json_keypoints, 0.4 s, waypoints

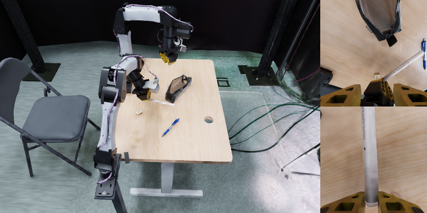R 144 92 87, 40 -13 -91, -26 -96 3, 11. L 246 216 235, -2 -17 -98, 61 -78 13, 31. Camera 241 -775 953, -2 68 -73, 100 4 0
{"right": {"points": [96.5, 107.7, 196.0, 148.5, 106.6, 86.8, 140.4, 76.7, 87.6]}, "left": {"points": [248.4, 236.7, 353.3, 262.0, 196.0, 238.4, 231.0, 235.9, 231.9]}}

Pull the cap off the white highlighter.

{"right": {"points": [95.8, 65.2, 250.3, 146.5, 79.9, 142.0, 148.8, 60.0, 142.3]}, "left": {"points": [248.4, 236.7, 353.4, 261.8, 196.3, 238.4, 231.3, 235.6, 232.0]}}
